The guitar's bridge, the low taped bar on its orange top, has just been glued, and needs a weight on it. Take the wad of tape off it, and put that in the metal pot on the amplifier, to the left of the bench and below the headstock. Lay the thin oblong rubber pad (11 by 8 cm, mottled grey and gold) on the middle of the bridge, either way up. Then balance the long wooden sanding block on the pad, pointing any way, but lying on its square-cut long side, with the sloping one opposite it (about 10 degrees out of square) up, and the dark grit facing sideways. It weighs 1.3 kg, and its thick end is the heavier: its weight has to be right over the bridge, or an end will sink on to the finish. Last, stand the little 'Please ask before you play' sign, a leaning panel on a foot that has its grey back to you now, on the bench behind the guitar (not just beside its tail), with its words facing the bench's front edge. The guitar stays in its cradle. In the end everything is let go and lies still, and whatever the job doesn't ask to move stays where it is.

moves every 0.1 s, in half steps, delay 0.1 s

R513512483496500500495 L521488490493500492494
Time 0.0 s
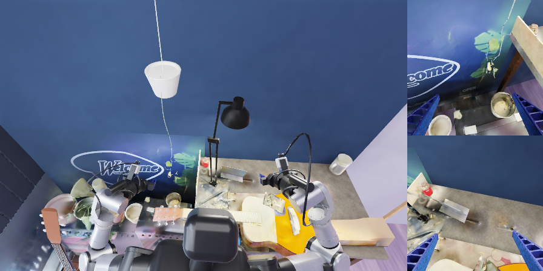C548 R588711388484559579598499520104e622712296 L432742400529557577595496468103e396744305

R523522466492500499495 L541476483485498485494
R530530453490502499487e510504451 L553466480485498483487
R534532449490502499489e511502441 L555466480485500483490e481454536
R538532449490502497494 L555468480483500485494e474446528
R536532449488502497489 L549470480483498485489
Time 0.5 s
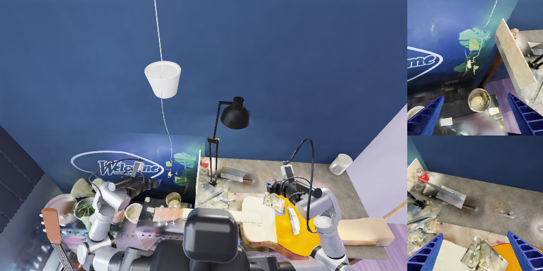C548 R595717378486565574598499520090e623714288 L443736395536562570593478472089e394737312

R536534449488500499489e502506448 L551472480483500483490
R536534449490500499494e503502440 L549470480485500483494e486450523
R526522468494504498500 L529480490491500491500e476452502
R523520466494502498489 L527484488489498493490
R530528453490500499489e498502454 L543478481483498485490
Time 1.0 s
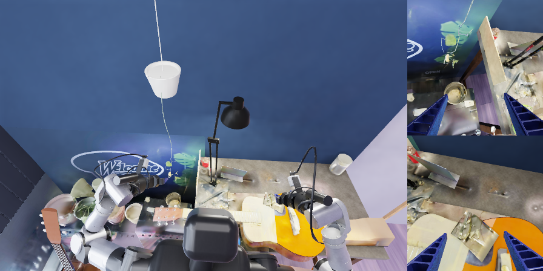C548 R603725366487572569598499519077e624716277 L454729390543566561590462477077e391726318

R536534447488502499494e498496444 L551468480485500483494
R526520468492502499500 L529480490491500491500e489464507
R524522468492502501490 L531482488489498491490e486458503
R533530455490502499490e492498452 L541478481483496485490
R538534447490502499494e492492442 L551470480485500483494
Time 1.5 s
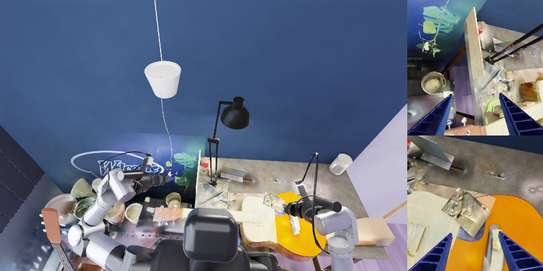C548 R610732355488577562598500519063e622717268 L465723385551568553584449485064e390718323

R526520468494502498500 L529480490491500491500
R520518472494502500490 L529484488489500491490e501478510
R523520466492500499490e493486462 L537480485487498487490e503476512
R523522464492502501494e493478456 L533478487489498489494
R522518470494502498500 L529482488491500491500
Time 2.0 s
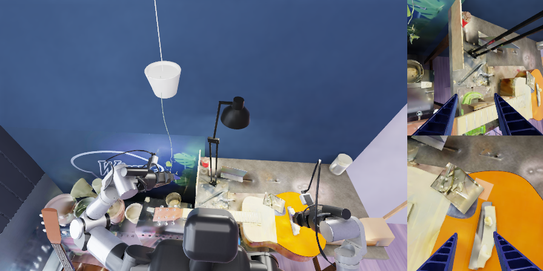C548 R616738347489581557598500519051e621716259 L473718382557567547579439492052e392714327

R516514479496502500500 L523486490493500492500
R513510483496502500495e494480476 L519490492493500492494
R511508487496502500495e496472474 L518490495494500494494
R509508489 L516492495496500494500
R507506491 L512492495
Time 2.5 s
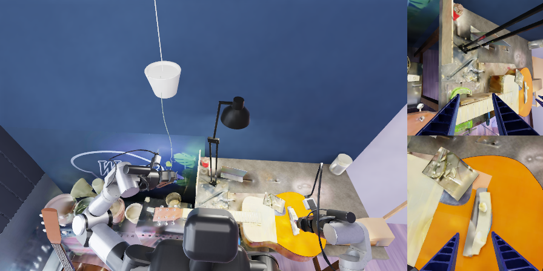C548 R620741341490584553598500517046e619711252 L479715380562566542574433497046e394712330

R507504491498500498500 L511494493496500496500
R507504491e497478484 L513492493
R507504491e497476482 L512494495496500496500
R505504492 L508496497
L504498498
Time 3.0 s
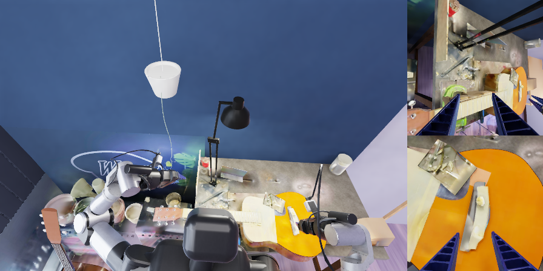C548 R622743339491585552598500517046e618709249 L482713378563566541572431499046e395711331

hold
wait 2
R501510516498512500500
R500520532496524500500
R497526538496528500500
R497528538496530500500
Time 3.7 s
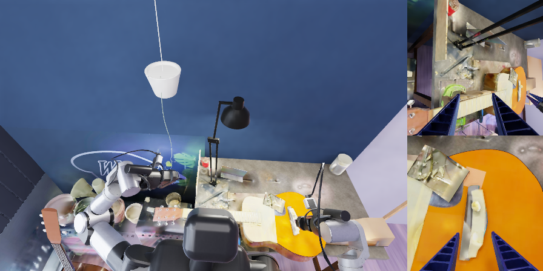C548 R622744342496585552600500508046e619707250 L482713378563566540572431499046e395711331

R496518522496516500500
R495518518496512498500
R500520524498520500500
R497518518498514500500
R499516512
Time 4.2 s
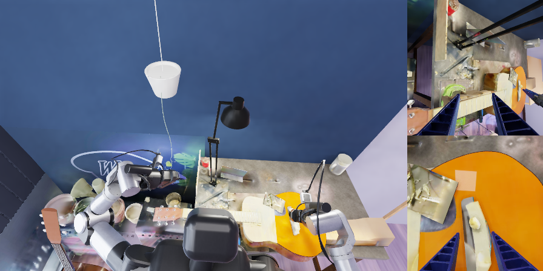C548 R622750350507586550599501486046e622702256 L482713378564566540572431499046e395711331

R499516512
R501514510
R503508508
R502508506
R502510506
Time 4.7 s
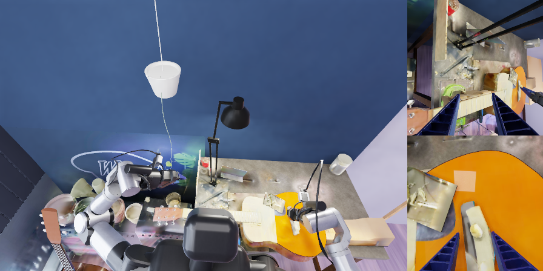C548 R622753352507587550599500485046e622701258 L482713378564566540572431499046e395711331

R502510506
R502510506
R502508506
R500504504
hold
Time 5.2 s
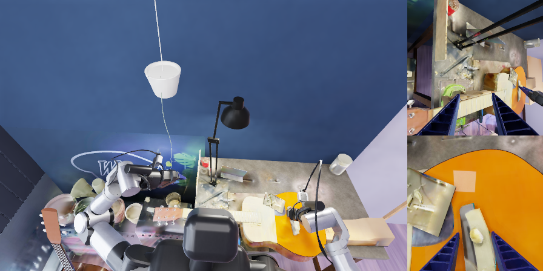C548 R622756353507587549599501485046e623701258 L482713378564566540572431499046e395711331

hold
hold
R502500502500500500460
R502500502500500500460
R500500500500500500470
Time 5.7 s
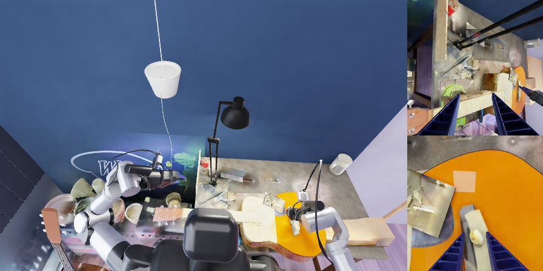C548 R622756353507587549599501484021e623700258 L482713378564566540572431499046e395711331

R500500500500500500489
R500500500500500500491
R500500500500500500491
R500500500500500500491
R498480498
R496460496
R496444496
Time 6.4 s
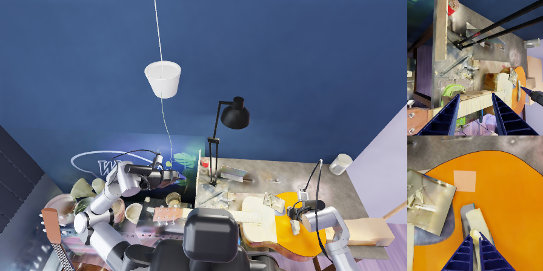C548 R622755353507587549599501484010e623700259 L482713378564566540572431499046e395711331

R496440494
R500462498
R502488502
hold
hold
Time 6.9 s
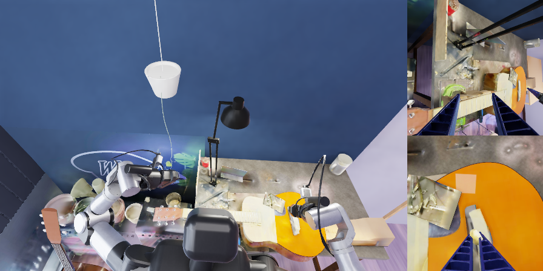C548 R621744352507586550599500484010e623699260 L482713378564566540572431499046e396712332

hold
R478494504502494506491 L520502496491500491500
R455486510505490510491 L539502491482498481500
R441480513507486513491 L541504491481498481500
R435478515509484515491 L535504491481498483500
R437478515509486515491 L534504493483498483500
R435478513509484515491 L534504493485498483500
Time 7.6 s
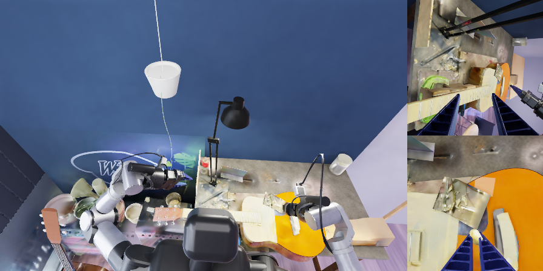C548 R608741355492584554599512495010e623700261 L491713376572561532561421511046e399716334

R433478515509484515491 L531506492483498485500
R433480515509484515491 L533506491483498485500
R460488507505490508491 L520506496489500491500
R460488507505490510491 L518506497489500491500
R441482513507486513491e503514514 L528504494485498487500
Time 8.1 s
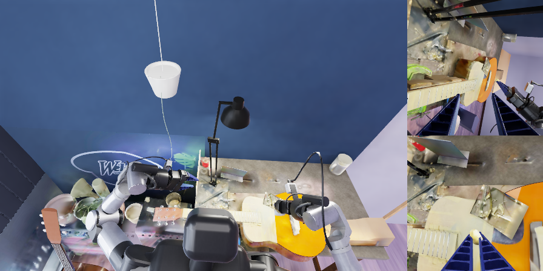C548 R593736358476578557597524508010e624701263 L498713374580555526550416522046e402721335

R431480515509484515491e503514518 L533508491483498485500
R456486507507490510491 L520506496489498491500
R460488507505492510491 L520506496489498491500
R441482511507486515491 L528504494487498487500
R431480513509484515491 L533508491485498485500
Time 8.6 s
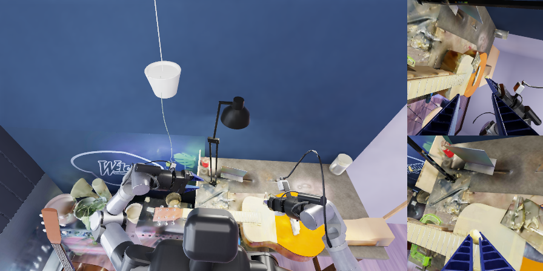C548 R579732361460571558592535520010e624702266 L505713373585548521540414533046e405725335

R460488507505490508491 L520506496491498493500
R460488505505490508491 L518506495489500493500
R443482512507486513491 L528504494485498487500
R431480513509484515491 L534508493483498483500
R460490507505492510491 L520506496491498491500
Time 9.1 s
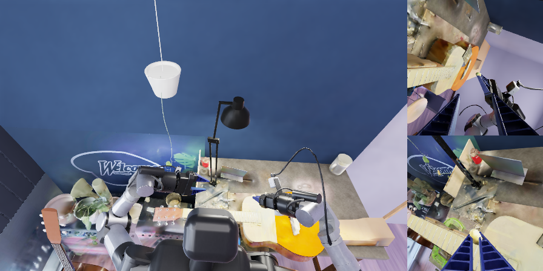C548 R565727364446561557584543533010e625702270 L512713371590540517529415544046e408731335

R458490505505490510491 L520506494489498493500
R441482511507486513491 L528504494487498487500
R433480511509484515491 L533508491485500485500
R460488505505490510491e502504520 L520506494489500491500
R464492505503492508491 L518506497489498493500
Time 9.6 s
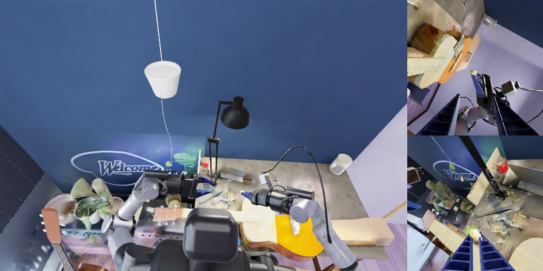C548 R551723367433551554574550545010e626700274 L519714369594531514520418553046e413737334

R457486509505490510491 L522504498489496489500
R458488507505490510491 L522506494489498491500
R468490506505492508491 L518506495491500493500
R474492506504494506491 L514504497493500492500
R486494505 L508506499496500496500
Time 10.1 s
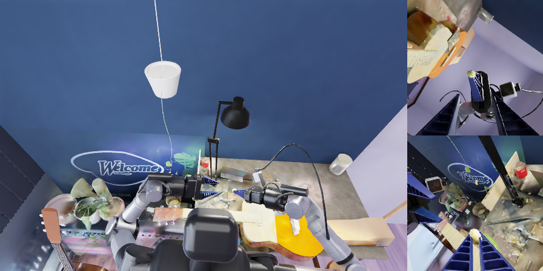C548 R542720368425544550567553552010e626699279 L524714368596524512512421560046e416742332

R488496503500496504491 L510506499494498496500
R486496503 L512506499494498494500
R488496503502498504491 L512506497494500494500
R488496501e500508506 L510504499494500496500
R486496501502496504491 L510504499494498496500
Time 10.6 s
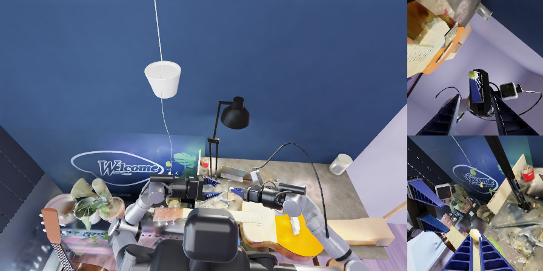C548 R539719369423541549564554555010e626698281 L527714367597520511508424565046e418744331

R486496501 L510506499496498496500
R490496503502498504491 L510506497496500496500
R494498502 L506504500
L502504502
L500504502
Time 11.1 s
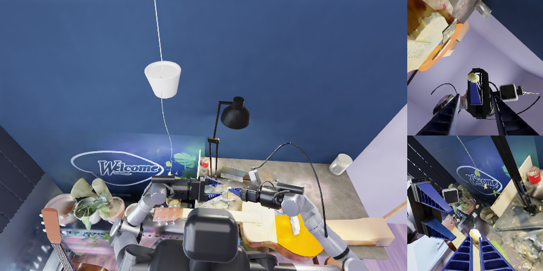C548 R536718369421539548561555557010e626699283 L529714367598518511506426567046e419746331

L500504502
L500504502
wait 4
L514504501
L528508504
L520504500
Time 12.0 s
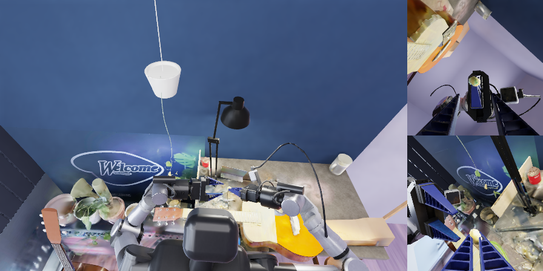C548 R536718370421538548561555557010e626699283 L531715368598518512505426567046e420746331

L516502501
L520502502
L522504500
L514502501
L512500499
